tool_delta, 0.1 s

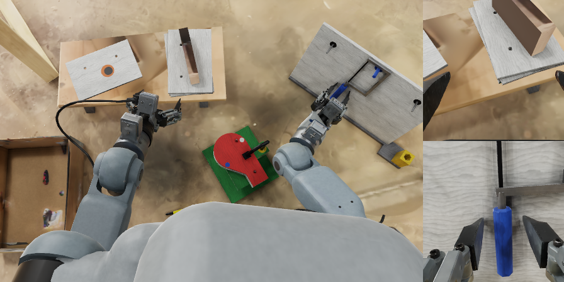R 389 1070 372, 59 26 76, 79 2 -62, 42. L -134 975 324, 21 60 77, 97 -2 -25, 101. Camera 1190, 0 98 20, 100 0 0

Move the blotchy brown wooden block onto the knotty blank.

R500500500500500500501 L502501501500500500500
